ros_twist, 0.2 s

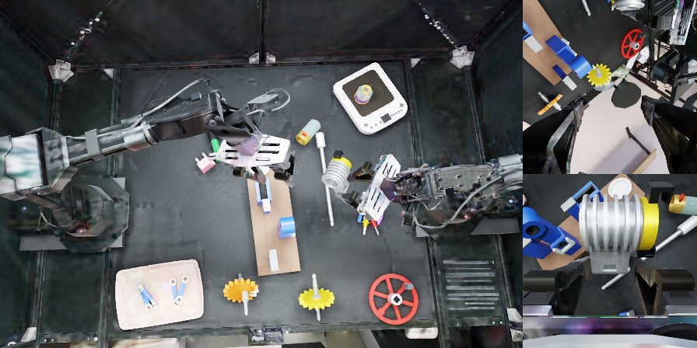R 14 -173 177, 13 59 -79, 83 -50 -24, 42. L 7 -9 325, -34 -49 -81, -23 -79 57, 55. Camera -158 24 1053, 23 -1 -97, -4 -100 0

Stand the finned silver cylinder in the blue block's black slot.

right_twist: {linear: {x: -0.067, y: 0.007, z: 0.074}, angular: {x: 0.30, y: -0.04, z: 0.33}}
right_gripper: {position: 0.000}
left_twist: {linear: {x: 0.019, y: -0.108, z: -0.006}, angular: {x: 0.27, y: 0.11, z: 0.17}}
left_gripper: {position: 0.055}
